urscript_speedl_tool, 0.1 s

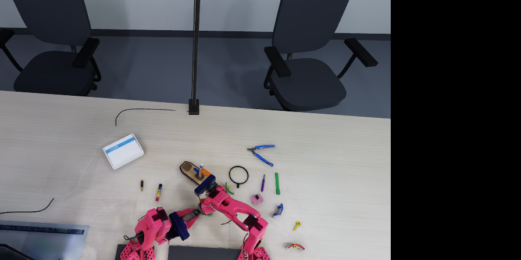R 86 857 242, 2 100 0, -85 2 -53, 5. L 18 860 228, 76 43 48, 53 0 -85, 19. Camera 878, 2 82 57, 100 -3 0

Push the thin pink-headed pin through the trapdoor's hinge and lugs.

speedl(in_tool([0.000, 0.000, 0.000, 0.00, 0.00, 0.00]), a=5) # right
rq_move(255) # right
speedl(in_tool([0.000, 0.000, 0.000, 0.00, 0.00, 0.00]), a=5) # left
rq_move(255) # left
